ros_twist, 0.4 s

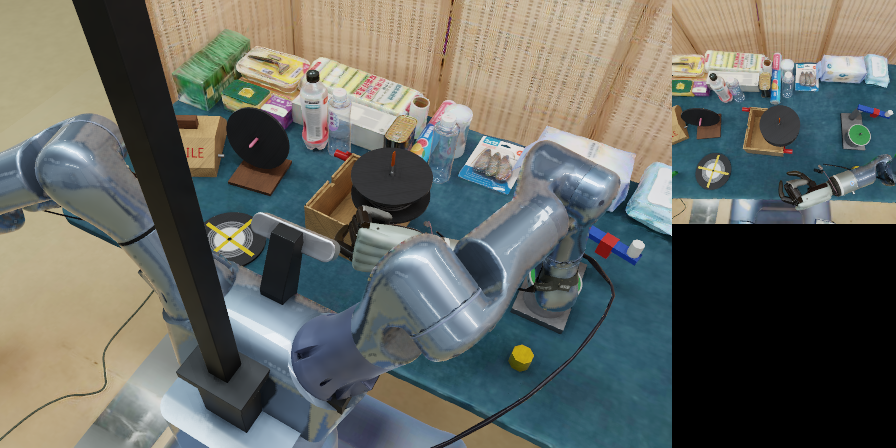R 240 -23 258, 49 70 -51, -77 63 13, 25, tips -17 97 115, -35 117 140, -40 79 99, -55 78 85, -68 79 71. L 229 452 78, 26 -77 -58, 87 45 -21, 9, tips -7 100 110, 11 109 142, 17 79 86, 33 80 75, 51 81 70. Camera -310 -278 963, 58 31 -76, 47 -88 0

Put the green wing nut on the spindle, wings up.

right_twist: {linear: {x: 0.082, y: 0.050, z: 0.044}, angular: {x: 0.18, y: 0.90, z: -0.30}}
right_gripper: {position: 0.034}
right_thumb: {thumb_x: -0.001, thumb_y: -0.001, thumb_z: 0.003}
right_index: {index_x: 0.000, index_y: 0.003, index_z: 0.001}
right_middle: {middle_x: 0.000, middle_y: 0.000, middle_z: 0.000}
right_ring: {ring_x: 0.000, ring_y: 0.000, ring_z: 0.000}
right_little: {little_x: 0.000, little_y: 0.000, little_z: 0.000}
left_twist: {linear: {x: -0.013, y: -0.261, z: 0.105}, angular: {x: -1.08, y: 0.36, z: -0.24}}
left_gripper: {position: 0.000}
left_thumb: {thumb_x: 0.000, thumb_y: 0.000, thumb_z: 0.000}
left_index: {index_x: 0.000, index_y: 0.000, index_z: 0.000}
left_middle: {middle_x: 0.000, middle_y: 0.000, middle_z: 0.000}
left_ring: {ring_x: 0.000, ring_y: 0.000, ring_z: 0.000}
left_little: {little_x: 0.000, little_y: 0.000, little_z: 0.000}
